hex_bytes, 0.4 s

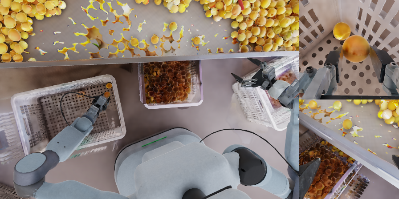R 521 787 143, -54 59 60, 73 -3 68, 101. L -91 1241 16, 36 74 56, 84 0 -54, 36. Camera 1318, 15 99 -1, 99 -15 0

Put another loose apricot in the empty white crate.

8008008008008008000007AC80C886800800800AEF
